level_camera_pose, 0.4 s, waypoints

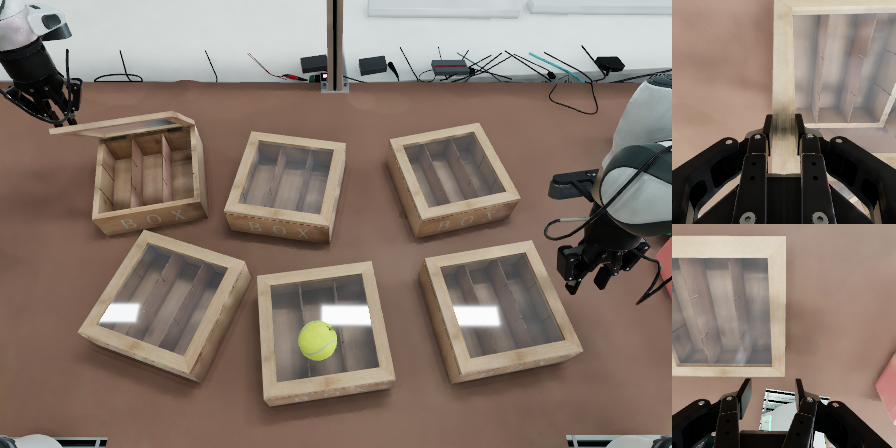R 424 685 288, 5 95 -31, 99 0 16, 50. L -541 650 621, 2 99 -15, 98 1 19, 24. Camera 881, 0 86 51, 100 0 0
R606671322505595469599500516050 L365662405502599485598501519024

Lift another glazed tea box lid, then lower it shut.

L363662414504598480598500521000
